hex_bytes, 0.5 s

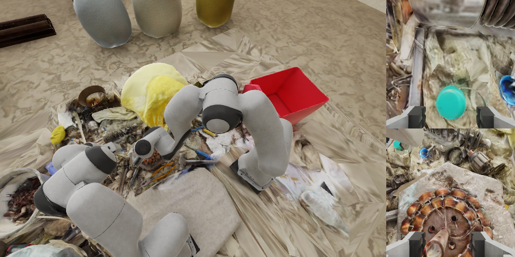R -278 911 293, -22 94 24, 52 -9 85, 45. L -551 1023 288, -7 99 12, 78 -2 63, 49. Camera 1051, 0 90 44, 100 0 0

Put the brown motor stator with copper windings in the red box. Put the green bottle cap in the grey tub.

8058008048008008006A68047FF806800800800576
